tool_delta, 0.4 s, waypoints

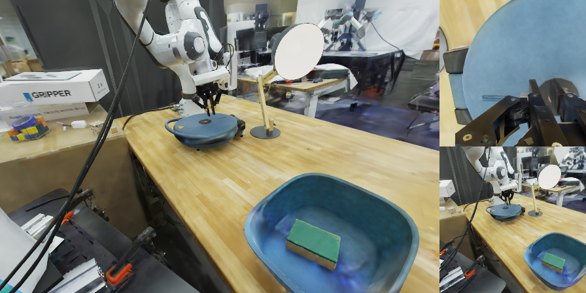R -56 278 819, 13 99 3, -93 13 -35, 18. Camera 423, -3 48 88, 100 6 0

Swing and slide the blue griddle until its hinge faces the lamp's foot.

R505576477495501498512
